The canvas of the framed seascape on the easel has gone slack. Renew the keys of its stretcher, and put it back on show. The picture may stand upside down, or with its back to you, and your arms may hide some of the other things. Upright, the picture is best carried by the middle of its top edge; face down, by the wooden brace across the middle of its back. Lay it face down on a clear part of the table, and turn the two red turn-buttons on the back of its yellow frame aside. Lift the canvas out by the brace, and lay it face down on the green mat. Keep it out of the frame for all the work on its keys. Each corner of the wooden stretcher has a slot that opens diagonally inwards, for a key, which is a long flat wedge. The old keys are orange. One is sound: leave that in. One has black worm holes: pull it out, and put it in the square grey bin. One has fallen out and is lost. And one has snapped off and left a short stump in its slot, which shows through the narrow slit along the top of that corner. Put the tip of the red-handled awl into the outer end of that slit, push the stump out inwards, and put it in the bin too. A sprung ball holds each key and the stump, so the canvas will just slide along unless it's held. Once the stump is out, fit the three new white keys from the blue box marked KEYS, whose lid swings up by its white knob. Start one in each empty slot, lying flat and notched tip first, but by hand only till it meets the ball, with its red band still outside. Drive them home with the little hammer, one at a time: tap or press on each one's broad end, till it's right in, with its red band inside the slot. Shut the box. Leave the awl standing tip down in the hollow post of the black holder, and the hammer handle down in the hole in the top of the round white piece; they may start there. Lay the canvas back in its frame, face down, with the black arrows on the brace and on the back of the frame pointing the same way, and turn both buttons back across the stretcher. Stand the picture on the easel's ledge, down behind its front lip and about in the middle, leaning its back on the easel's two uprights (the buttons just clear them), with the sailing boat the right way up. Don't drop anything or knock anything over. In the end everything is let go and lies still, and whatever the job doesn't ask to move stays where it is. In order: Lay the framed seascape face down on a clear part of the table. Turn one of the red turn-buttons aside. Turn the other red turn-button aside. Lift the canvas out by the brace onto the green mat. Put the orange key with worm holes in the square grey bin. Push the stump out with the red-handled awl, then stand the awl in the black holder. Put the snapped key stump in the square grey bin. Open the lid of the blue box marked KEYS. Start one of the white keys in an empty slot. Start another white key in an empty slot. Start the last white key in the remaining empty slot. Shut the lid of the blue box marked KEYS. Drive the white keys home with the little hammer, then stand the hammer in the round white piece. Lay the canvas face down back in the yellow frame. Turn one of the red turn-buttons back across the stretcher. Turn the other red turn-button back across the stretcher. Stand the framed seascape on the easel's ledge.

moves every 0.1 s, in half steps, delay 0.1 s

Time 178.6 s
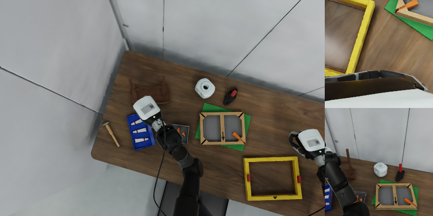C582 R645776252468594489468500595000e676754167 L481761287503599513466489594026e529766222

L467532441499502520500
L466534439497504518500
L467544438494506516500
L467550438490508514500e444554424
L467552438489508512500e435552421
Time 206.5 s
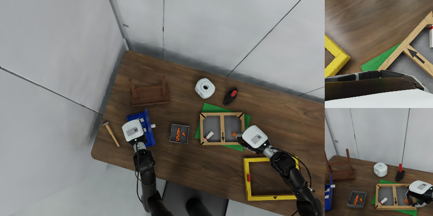C582 R593793251470590469431502572000e654765184 L473790267532594508479499598025e487783186

R496480509506498501500 L508506502
R496480509507500503500 L506502501
R495478510507500503500
R496480512506500501500
R495480510506498501500
R495480510507498503500
R496480509507500503500
R496480509507500503500
R496478512506500501500
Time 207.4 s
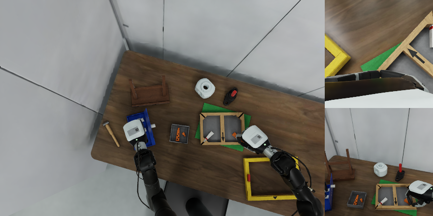C582 R593793251470590469431502572000e654765184 L474792267534594508479499598025e492784187

R496480509506498501500
R498480511507500503500
R495480510507500503500
R495480510506500501500
R495480510506498501500
R496478512507498503500
R496480509507500503500
R495478510507500503500
R495480510506500501500
R496480512506498501500
R496478512507498503500
R495478510507500503500
R495478510507500503500
R495480510507500503500
R495480510507500503500 L498516501
R495478510506498501500 L497530499
R495478510507498503500 L501526497
R495478510507500503500 L500528493
R496480509507500503500 L500524496
R496480509506500501500 L500524496e517506489
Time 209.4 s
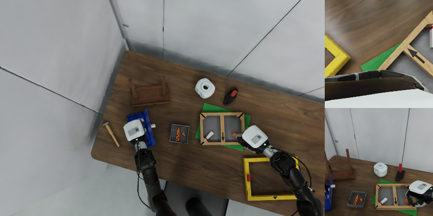C582 R593793251470590469431502572000e654765184 L474796268533594508479499598025e493785185

R498480511506500501500 L501522494e518506491
R496480512507500503500 L501518497
R496480512507500503500 L502514499
R495478510506498501500 L499508498
R495480510506498501500 L498504497
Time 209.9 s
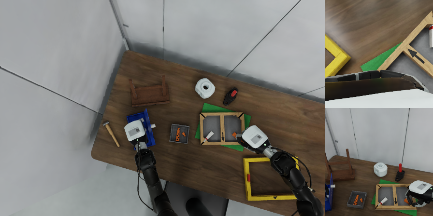C582 R593793251470590469431502572000e654765184 L474800267534594508479500598025e496786184

R495480510507500503500 L494502499501500502492
R496480509507500503500 L492504498501500502492
R496480509507500503500 L493504497500500500489
R495480510506498501500 L495506496500500500492
R495480510506498501500 L496506498500500500485
